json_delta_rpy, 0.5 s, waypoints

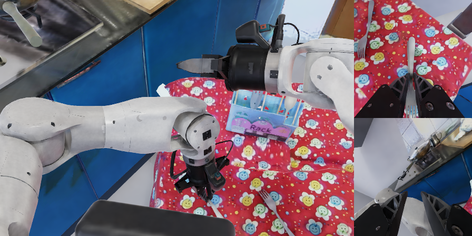R 433 30 409, 19 94 -27, 65 -33 -68, 32. L 354 -47 42, -23 -20 -95, -66 75 0, 8. Camera -15 -31 849, 60 10 -79, 17 -99 0

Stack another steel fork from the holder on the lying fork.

{"right": {"position": {"x": -0.1, "y": 0.1, "z": 0.3}, "rotation": {"roll": 0.0, "pitch": 0.0, "yaw": 0.1}}, "left": {"position": {"x": 4.5, "y": -3.8, "z": -7.2}, "rotation": {"roll": -0.3, "pitch": 0.6, "yaw": 0.0}, "grip": 0.01}}
